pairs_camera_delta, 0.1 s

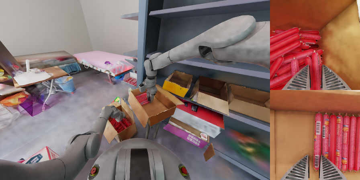R 134 95 740, 9 77 63, -41 -55 73, 25. L -132 327 945, 13 48 87, 77 -60 21, 27. Base. Camera 987, 0 -81 -58

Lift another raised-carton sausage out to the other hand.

R: position x=+3 y=+3 z=-6 rotation rx=+0.1 ry=+0.1 rz=+0.1 grip=-1 | L: position x=-6 y=-23 z=-15 rotation rx=+2.6 ry=-0.5 rz=-0.6 grip=+2 | base forward=+0 left=+0 turn_left=+0.0
